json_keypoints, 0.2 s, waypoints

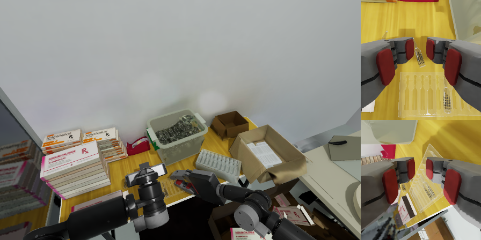R 517 21 38, 49 66 -57, -33 -47 -82, 29. L 542 162 59, 54 19 -82, 35 -94 1, 29. Base. Camera 79 -2 814, 75 0 -66, 1 -100 1
{"right": {"points": [458.7, -58.7, 107.2, 525.1, 32.1, 58.6, 508.8, 9.1, 18.3]}, "left": {"points": [476.9, 139.2, 156.8, 550.8, 139.2, 59.1, 533.6, 185.4, 58.6]}, "base": [0.0, 0.0, 0.000]}

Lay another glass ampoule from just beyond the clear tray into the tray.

{"right": {"points": [458.8, -58.7, 107.3, 525.4, 32.3, 59.1, 508.7, 8.7, 17.9]}, "left": {"points": [478.7, 139.1, 156.4, 552.7, 139.4, 58.8, 535.8, 185.5, 58.4]}, "base": [-0.2, 0.1, 0.000]}
